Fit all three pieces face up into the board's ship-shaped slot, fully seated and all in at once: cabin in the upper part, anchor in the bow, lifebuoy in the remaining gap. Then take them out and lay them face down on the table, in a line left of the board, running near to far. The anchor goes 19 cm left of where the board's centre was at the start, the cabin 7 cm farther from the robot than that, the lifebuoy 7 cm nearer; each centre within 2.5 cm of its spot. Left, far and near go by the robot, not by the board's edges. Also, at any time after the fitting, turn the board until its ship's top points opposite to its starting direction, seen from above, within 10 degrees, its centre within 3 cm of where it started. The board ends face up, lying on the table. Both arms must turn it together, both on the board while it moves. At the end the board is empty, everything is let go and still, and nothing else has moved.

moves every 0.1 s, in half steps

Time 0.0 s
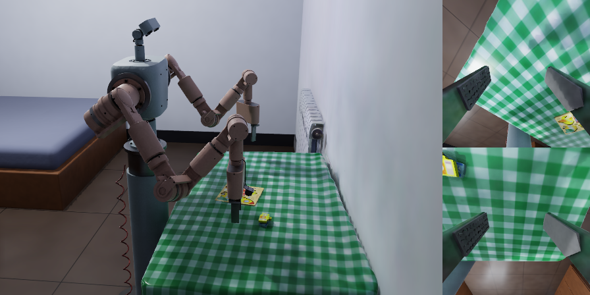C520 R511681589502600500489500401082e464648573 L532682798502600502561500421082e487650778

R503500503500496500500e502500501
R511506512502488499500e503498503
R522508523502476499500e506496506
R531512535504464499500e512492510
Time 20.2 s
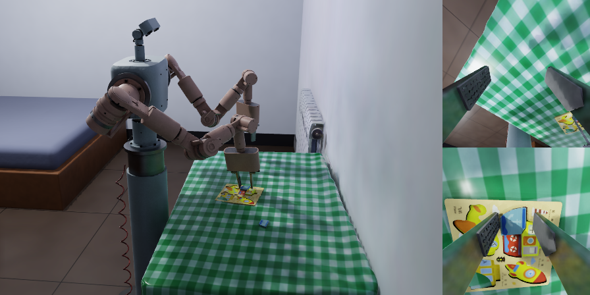C520 R526708705515597518595491471049e474638634 L532682798502600502561500421082e487650778

R502502499e510490488
hold
R501498498500500500511
R501496498500500500511
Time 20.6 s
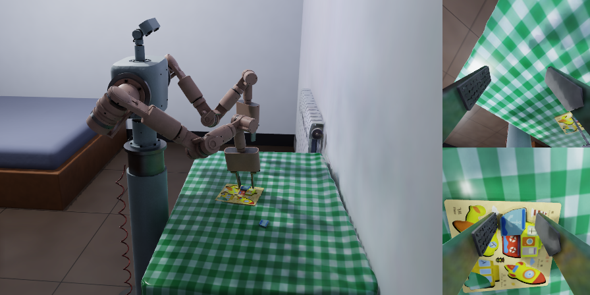C520 R527708705515597518595490471057e475637633 L532682798502600502561500421082e487650778

R501484498500500500518
R501474498500500500515
R500454500500500500513
R499436502500500500508e524466490
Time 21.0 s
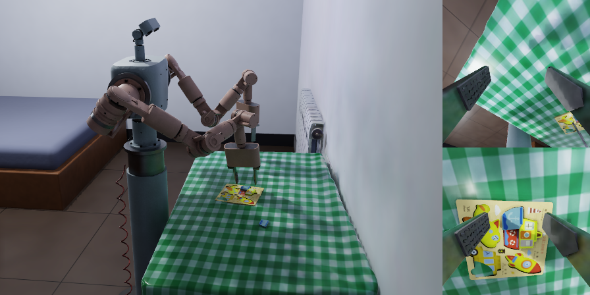C520 R526701704515597518595491471080e476635632 L532682798502600502561500421082e487650778

R501460502e517474491
R502488501
hold
hold
hold
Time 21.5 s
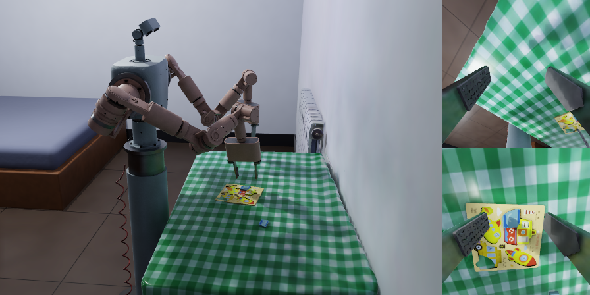C520 R527696705516597518595490471081e479631632 L532682798502600502561500421082e487650778

R500494500500500500460
R501490498500500500460
R500492500500500500460
R500498500500500500460
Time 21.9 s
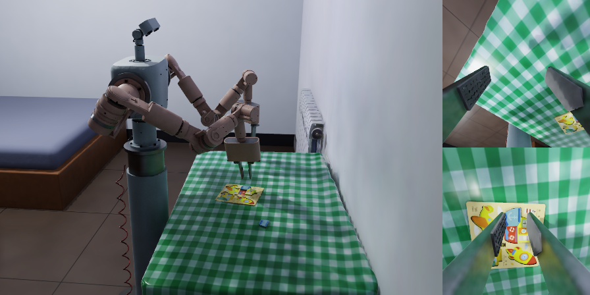C520 R527696704515597517595490471020e479631632 L532682798502600502561500421082e487650778

R500500500500500500471
R500500500500500500488
hold
hold
R479520502501502504500e494510498
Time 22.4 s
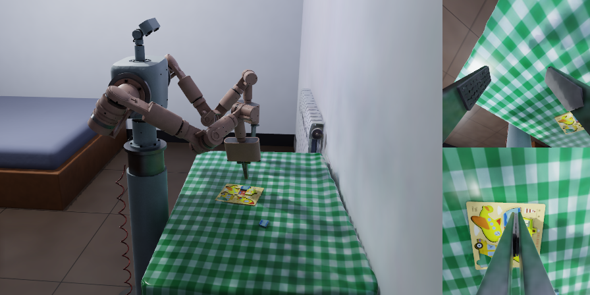C520 R527696704515597517595490471000e479631632 L532682798502600502561500421082e487650778

R438558504498502514500e485526500
R428564503497502518500e482526503
R458536502497500510500e489514503
R489510501
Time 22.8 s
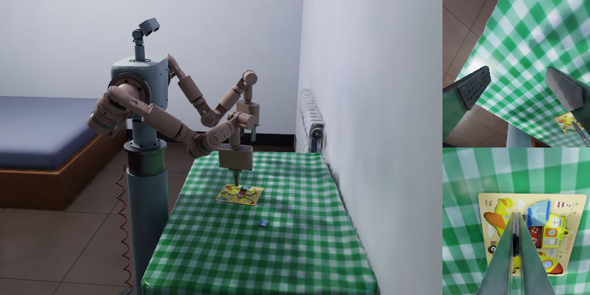C520 R516706705507598516595498470000e476635632 L532682798502600502561500421082e487650778

hold
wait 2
R502506501e498504501
R508518502e492512506
R509520505502500499500e490514505
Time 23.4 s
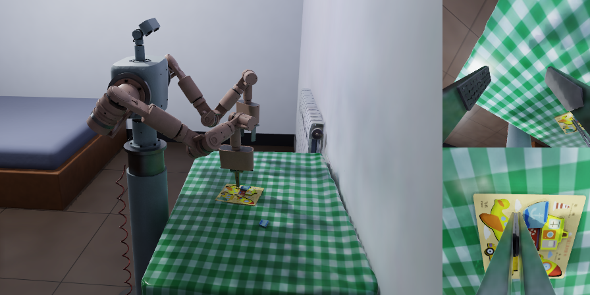C520 R518707705508598516595497470000e476636633 L532682798502600502561500421082e487650778

R501510502e494508500
hold
hold
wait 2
R502504499
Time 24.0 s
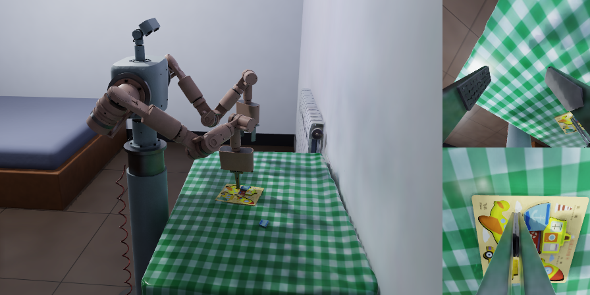C520 R518708705508598517595497470000e475637633 L532682798502600502561500421082e487650778

R505506497
R505504497
R507502498
R504500499
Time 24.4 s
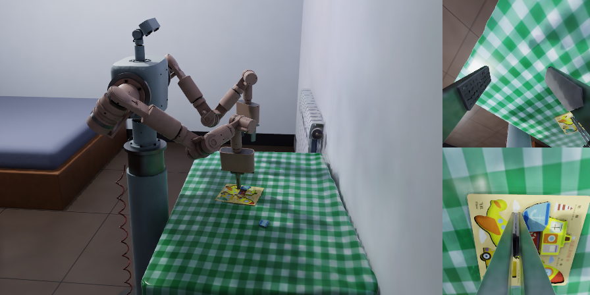C520 R518709705508598517595498470000e475637632 L532682798502600502561500421082e487650778

R504498499e509486498
R502500499499500502500e509486498
hold
R499498498
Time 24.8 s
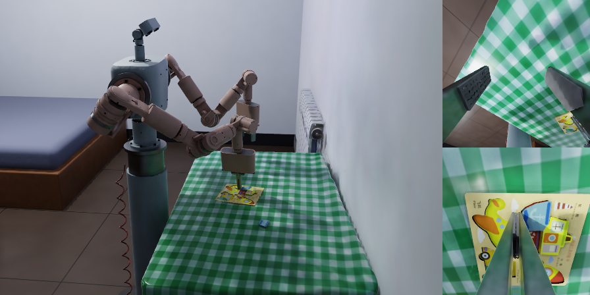C520 R519709705507598517595498470000e476635632 L532682798502600502561500421082e487650778

R498496493
R497472497
R498450499
R500466500
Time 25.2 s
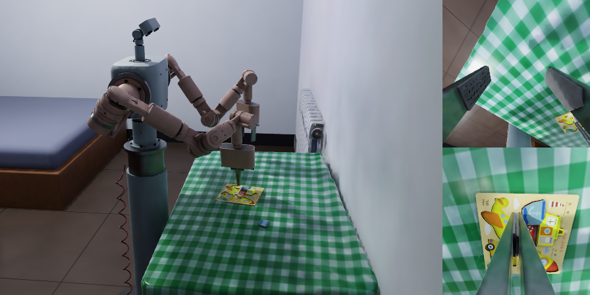C520 R518703704507598516595498470000e477634631 L532682798502600502561500421082e487650778

R502490501
hold
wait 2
R500492500499502502540
R500482500500502500540
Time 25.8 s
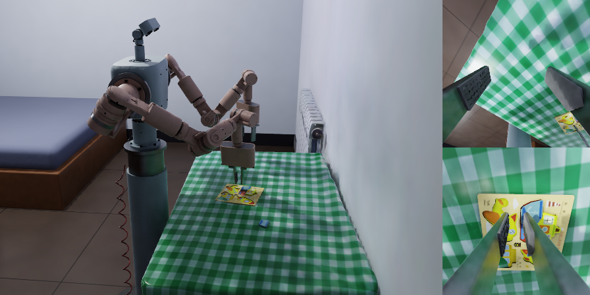C520 R518702704507598516595498469029e478633631 L532682798502600502561500421082e487650778

R500488500500500500540
R500498500500500500540
R500500500500500500528
R500500500500500500508
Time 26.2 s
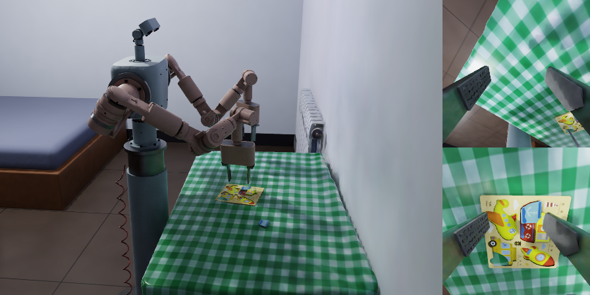C520 R518701704507598516595498469080e478633631 L532682798502600502561500421082e487650778

hold
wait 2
R507504483498498499500e505498491
R527514439494492500500e513498464
R550526382489486501500e522496427
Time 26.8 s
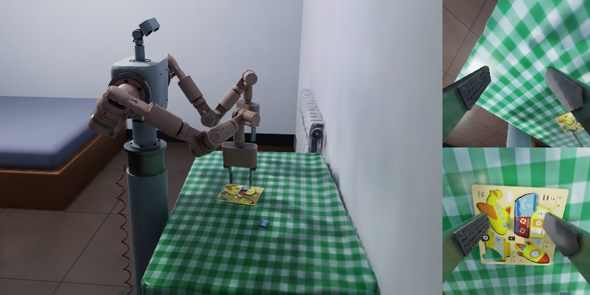C520 R522702696506599514597498475081e480632626 L532682798502600502561500421082e487650778

R568530330489484503500e526490393
R573524299487482502500e524484372
R570512283489484503500e516476363
R558502288491486502500e508470364
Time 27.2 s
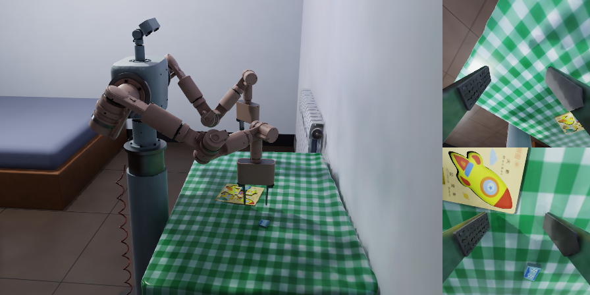C520 R535706656502600507600499490081e484629602 L532682798502600502561500421082e487650778

R546492307494490500500e499470379
R530488346496492501500e493474406
R516490405e495482442
R506496460e497492476
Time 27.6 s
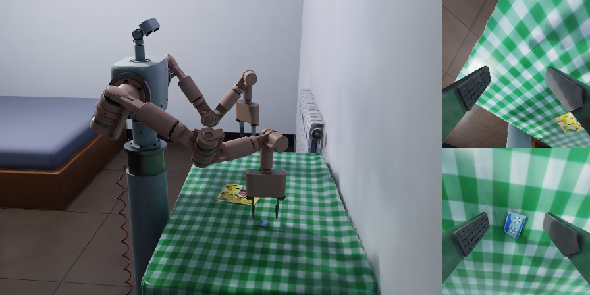C520 R540705629501600504600499495081e483624585 L532682798502600502561500421082e487650778

R503498490
hold
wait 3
R499506498500510500500e497506497
R493522489502534501500e488518490
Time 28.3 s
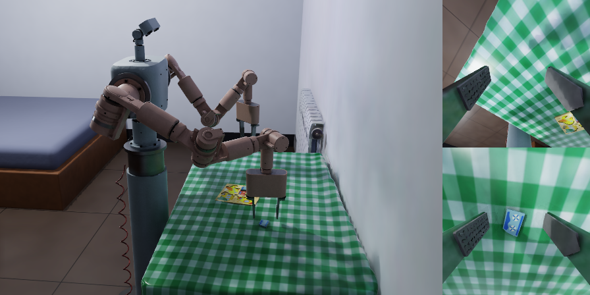C520 R541704629502600504600498492081e483624584 L532682798502600502561500421082e487650778

R491532483502550501500e484528485
R491530481500540500500e485524487
R494514492500514500500e494510494
R499504498
